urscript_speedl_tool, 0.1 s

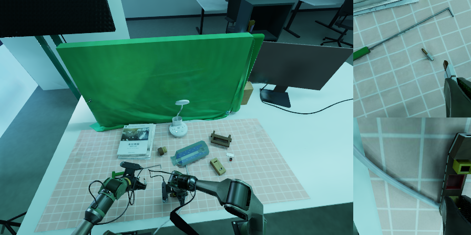R 16 882 233, 14 99 3, -11 -1 99, 12. L -209 756 254, 9 91 41, 97 0 -23, 4. Camera 916, -1 75 66, 100 2 0

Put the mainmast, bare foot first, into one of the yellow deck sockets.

speedl(in_tool([0.003, -0.002, -0.001, 0.00, 0.00, 0.00]), a=5) # right
rq_move(187) # right
speedl(in_tool([0.000, 0.000, 0.000, 0.00, 0.00, 0.00]), a=5) # left
rq_move(255) # left
